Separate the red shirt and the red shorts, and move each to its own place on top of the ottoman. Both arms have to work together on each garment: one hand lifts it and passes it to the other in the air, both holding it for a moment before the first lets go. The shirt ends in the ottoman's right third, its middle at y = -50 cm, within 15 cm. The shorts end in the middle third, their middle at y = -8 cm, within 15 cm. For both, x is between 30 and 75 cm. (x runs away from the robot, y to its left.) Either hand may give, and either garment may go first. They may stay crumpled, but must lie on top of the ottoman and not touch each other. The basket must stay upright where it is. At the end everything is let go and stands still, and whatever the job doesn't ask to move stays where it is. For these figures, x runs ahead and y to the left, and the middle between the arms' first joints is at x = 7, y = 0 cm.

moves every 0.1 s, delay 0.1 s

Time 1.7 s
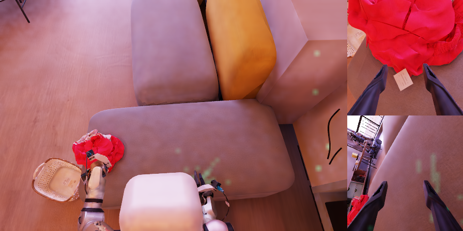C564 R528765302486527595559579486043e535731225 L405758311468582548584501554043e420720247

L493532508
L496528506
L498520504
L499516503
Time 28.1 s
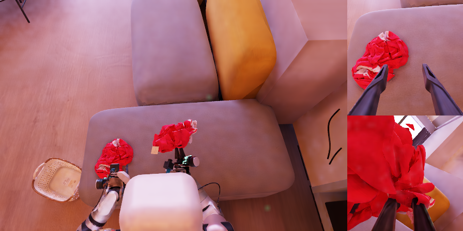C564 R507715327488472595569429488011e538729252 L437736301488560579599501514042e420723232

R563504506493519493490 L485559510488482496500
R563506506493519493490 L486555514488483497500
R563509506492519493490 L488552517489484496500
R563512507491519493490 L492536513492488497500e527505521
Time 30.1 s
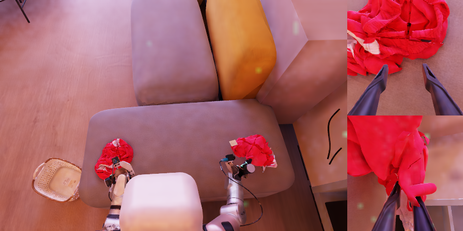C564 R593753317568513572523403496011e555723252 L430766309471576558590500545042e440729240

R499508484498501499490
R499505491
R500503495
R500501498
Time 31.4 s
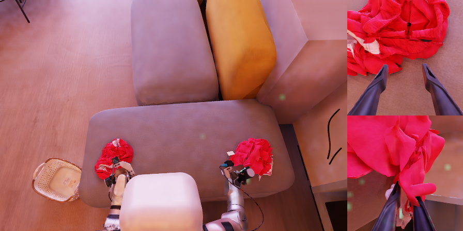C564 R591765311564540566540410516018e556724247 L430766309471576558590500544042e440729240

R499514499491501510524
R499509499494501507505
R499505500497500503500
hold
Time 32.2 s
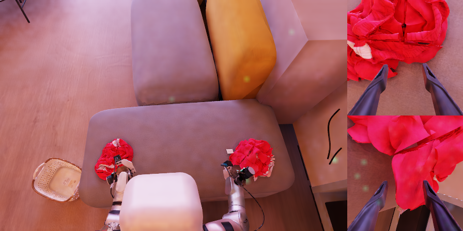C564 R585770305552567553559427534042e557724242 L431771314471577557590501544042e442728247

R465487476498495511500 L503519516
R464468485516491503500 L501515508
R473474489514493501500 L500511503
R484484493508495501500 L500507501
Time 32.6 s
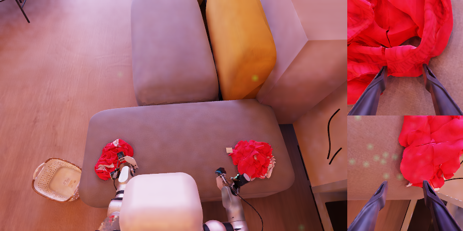C564 R571762297540567563563430534042e558723230 L432778318471576558590500543042e444724256

R493492498504498500500 L500504500
R498498499 L500502499
L500502499
L500502498
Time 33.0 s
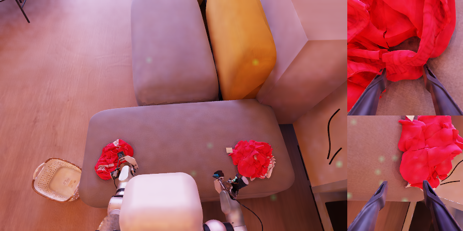C564 R570760297539564566562429533042e558722226 L432779319472576559590500543042e444722258

L500502498
L500502498
L500502498
L500502498
L500502498
L500502498499500500460
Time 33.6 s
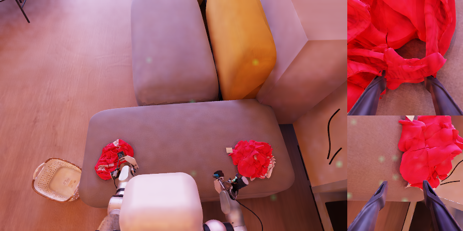C564 R570760297539564566562429533042e558722226 L432779319472576559590500543042e444722258

L500502498499500500460
L500502498499500500460
L500502498499500500460
L500502498499500500461
L500502498
L501502498
L501502498
L501502498
L501502498
L501502498
L501502498
L501502498
L501502498
L501502498
L501496498
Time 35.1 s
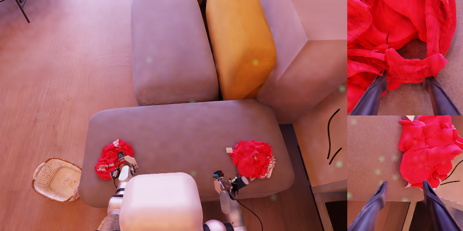C564 R570760297539565566562429533042e558722226 L432779319471576559590500543039e444723257

L502491498500501500490
L502480498503503501463
L502471497504504502469
L502468497505504502477
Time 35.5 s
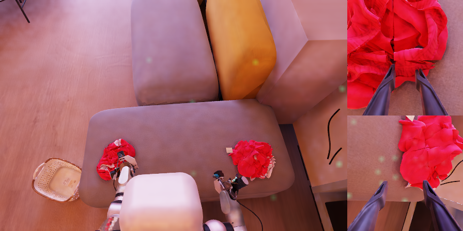C564 R570760297539565566562429533042e558722226 L433771318473574561592500540012e443726251

L503468498505503502490
L502477499504502502491
L501485499503502501491
L500493500
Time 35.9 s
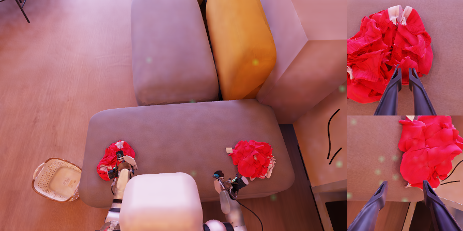C564 R570760297539565566562429533042e558722226 L434761317475570566593500536010e441728245

L499498501
L500499500
hold
hold
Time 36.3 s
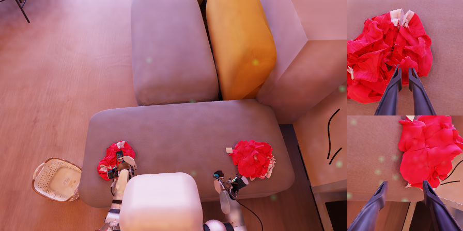C564 R570760297539565566562429533042e558722226 L434760317475570567593500536010e441728245

hold
hold
R494497501502497503500 L500495501
R488494501505494506500 L500492500501501501492
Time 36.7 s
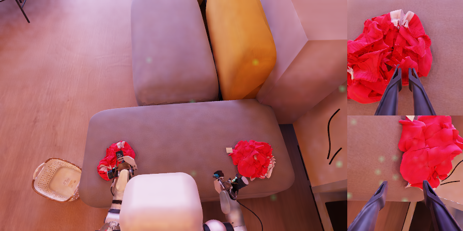C564 R568759297537564567563430533042e558722225 L434760317475570567593500536010e440728244

R477487502510490512500 L503484500503503502492
R467481502513486517500 L505478499504504501492
R462478502515484518500 L509470500506506501492
R461478502515483518500 L513464500507508502492
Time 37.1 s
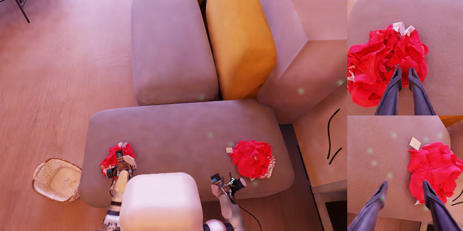C564 R555752298508556583571439534042e558720221 L436750317477565572595500530010e439729243

R461478502515483519500 L520458501509511502492
R461477502516483520500 L525454501510512502492
R460477501516483520500 L530453502511513501492
R460478501515483519500 L534453504511514501492
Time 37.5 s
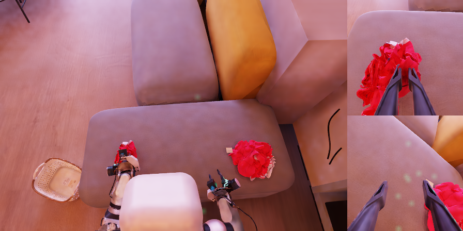C564 R538742298472532590578453541042e558720219 L447732318489554583599499513009e438728245

R461477502516483519500 L538455504511514501492
R461476502516483519500 L540456504511514500492
R462477502515484519500 L535462503509513500492
R464478502515485518500 L531467502508511500492
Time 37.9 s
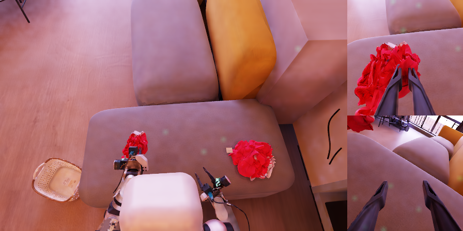C564 R521732298445500583578465552042e555723222 L462714319506542591600500494009e440726251

R475484502511489513500 L525474502507508500492
R485490502507493508500 L520479502505507500492e498491516
R493495501503497504500 L513487501503505500492e494492512
R498498501 L506492501502502500492
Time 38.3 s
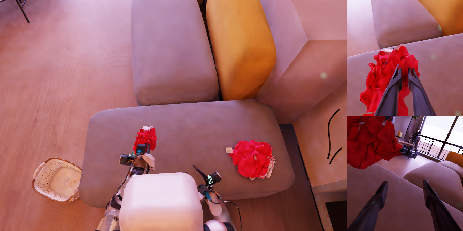C564 R514728298437483576577470557042e552726226 L470706320515535592599501483009e442723257

L503497501
hold
hold
hold
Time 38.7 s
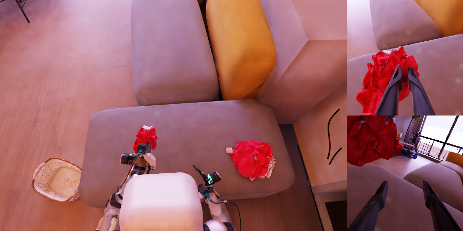C564 R514728298437483576577470557042e552726226 L471705320516534593599501483009e442723258

hold
hold
hold
hold
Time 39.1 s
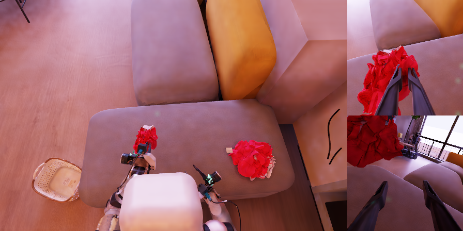C564 R514727298437483576576470557042e552726226 L471705320516534593599501483009e442722258

hold
hold
hold
hold
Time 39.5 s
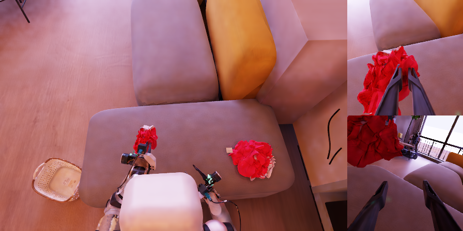C564 R514727298437483576576470557042e552726226 L471705320516534593599501483009e442722258

hold
hold
hold
hold
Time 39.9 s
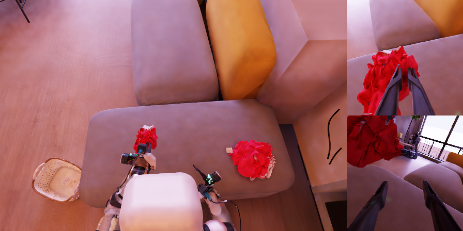C564 R514727298437483576576470557042e552726226 L471705320516534593599501483009e442722258

hold
hold
hold
hold
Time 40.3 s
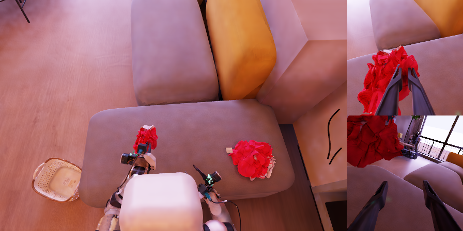C564 R514727298437483576576470557042e552726226 L471705320516534593599501483009e442722258

hold
hold
hold
hold
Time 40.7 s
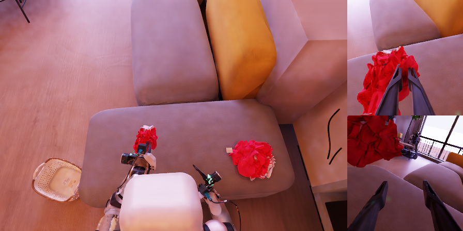C564 R514727298437483576576470557042e552726226 L471705320516534593599501483009e442722258

hold
hold
hold
hold
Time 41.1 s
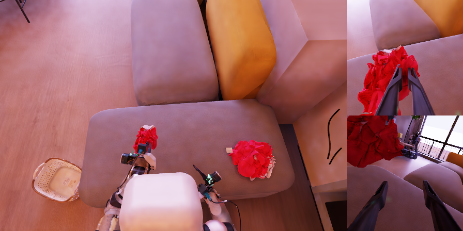C564 R514727298437483576576470557042e552726226 L471705320516534593599501483009e442722258

hold
hold
hold
hold
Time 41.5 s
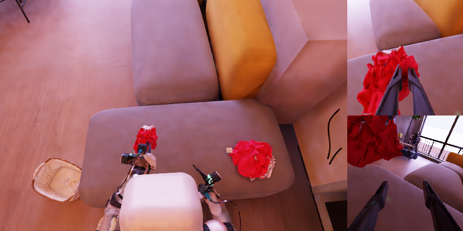C564 R514727298437483576576470557042e552726226 L471705320516534593599501483009e442722258

hold
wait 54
R493500505503499498500
R486501510506499496500
R471501521513499494500
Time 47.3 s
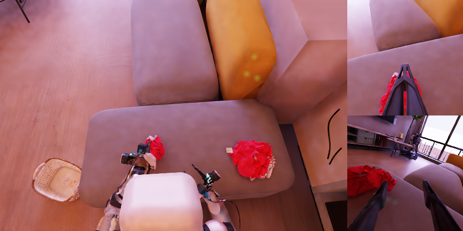C564 R511728300436481574575465556042e549727231 L471705320516534593599501483000e442722258

R459501530519498491500
R454499534523498490500
R453498535524498489500
R462495529514498494500
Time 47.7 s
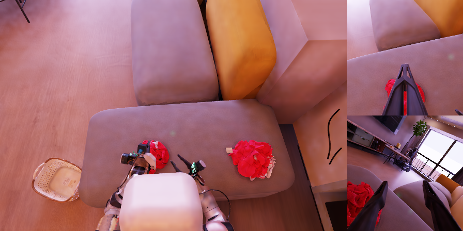C564 R492729313430470565567439542042e539730246 L471705320516534593599501483000e442722258

R472492523504499499500
R483494515
R489495510
R495498504
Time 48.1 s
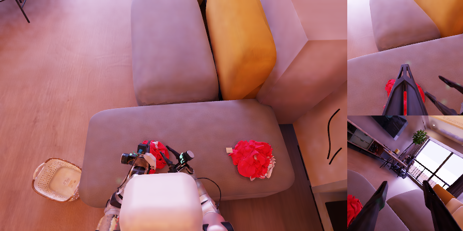C564 R484727320430468563566437541042e532729256 L471705320516534593599500483000e442722258

hold
hold
hold
R506502494 L500500500500500500540
R512504489 L500500500500500500540
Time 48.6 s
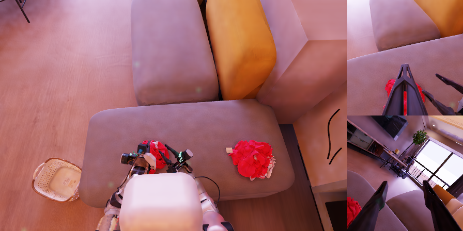C564 R484726320430467563566436540042e533729254 L471705320516534593599500483010e442723257

R525510479499500499500 L501509497498499501532
R534512470 L502518495496499501513
R539515465498500498500 L504538491490497501500
R540515463 L505553488486495501500
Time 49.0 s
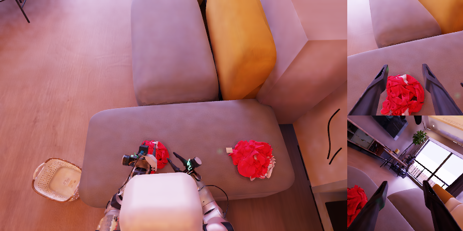C564 R497730309429468563565436541042e542730244 L472713318513541590599500485042e442725254

R539515464498500498500 L506560485485495501500
R537514466 L506562484484495502500
R527509476 L507563484483495502500
R517506485 L507562484484495502500
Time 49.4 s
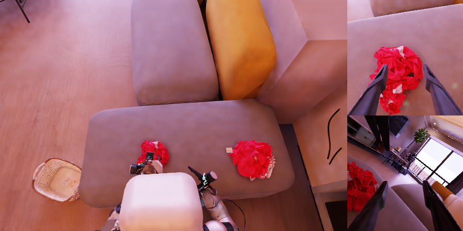C564 R512735296429471564564436542042e552727233 L475738313506560580600500493042e446728246

R508503493 L507559484485496502500
R502501498 L506557484485496501500
L504541488489497501500
L502525493493497501500
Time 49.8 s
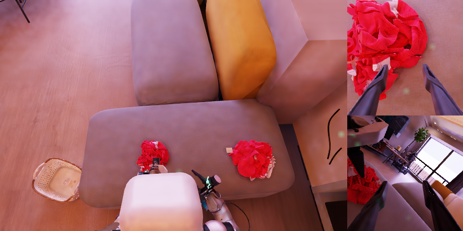C564 R513736294429471563564436542042e553726231 L478760307501575567600501498042e450729243

L501511497497498500500
L500503499
hold
hold
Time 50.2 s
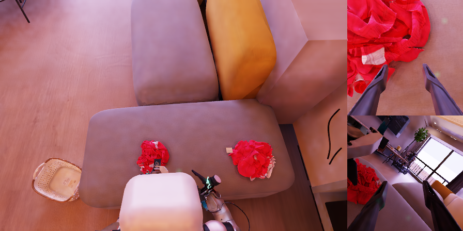C564 R513736294429471564564436542042e553726231 L478763306499576565600501500042e452729243

L502507501499501500492
L505513502499502500492
L507517506500502500495
L508520508500502499500
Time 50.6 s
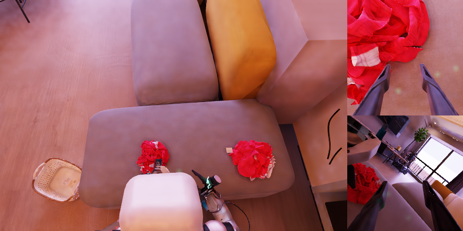C564 R513736294429471564564436542042e553726231 L480768308501576565600501498035e454728245

L505517509
L502513510
L501508507
L501504505
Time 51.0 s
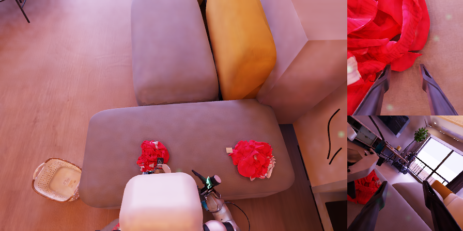C564 R513736294429471564564436542042e553726231 L481774311502577564600500497035e457726250

L500502502
hold
hold
hold
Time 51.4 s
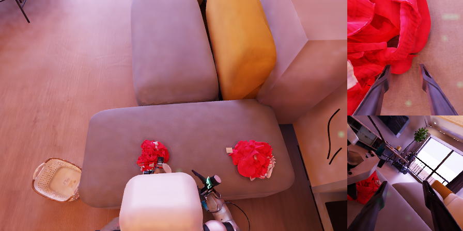C564 R513736294429471564564436542042e553726231 L481774312502576565600500497035e457725252

hold
L500501500
L500502500
L500503500
